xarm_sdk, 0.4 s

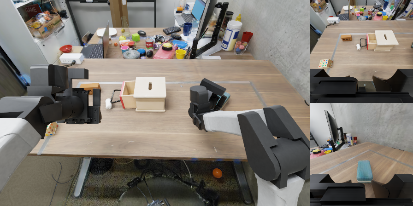R 536 -222 76, 76 -61 -22, -63 -77 -6, 65. L 334 253 208, 72 0 -69, 0 -100 0, 74. Camera 13 24 621, 69 2 -73, 2 -100 -1
right.set_servo_cartesian([535.6, -222.1, 76.1, -164.7, -76.8, -54.3])
right.set_gripper_position(751)
left.set_servo_cartesian([334.3, 253.4, 207.6, -179.9, -46.2, -0.2])
left.set_gripper_position(850)

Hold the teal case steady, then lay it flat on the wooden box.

right.set_servo_cartesian([541.1, -247.6, 23.2, -191.3, -80.2, -29.4])
right.set_gripper_position(847)
left.set_servo_cartesian([334.3, 253.4, 207.5, -179.9, -46.2, -0.2])
